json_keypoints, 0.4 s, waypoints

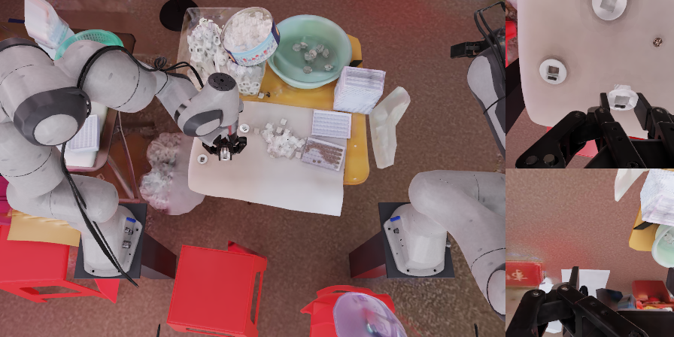R 352 -524 396, 48 2 -88, -3 100 1, 87. L 217 118 62, -17 5 -98, 4 -100 -6, 32. Camera -265 11 1217, 36 2 -93, 0 -100 -2
{"right": {"points": [294.3, -527.2, 501.0, 353.8, -577.9, 395.4, 350.8, -470.9, 396.5]}, "left": {"points": [238.0, 112.0, 179.7, 218.3, 92.5, 60.1, 216.1, 144.4, 63.3]}}

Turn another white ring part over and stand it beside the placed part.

{"left": {"points": [259.9, 139.9, 158.0, 214.9, 134.0, 46.5, 216.3, 154.3, 46.7]}}
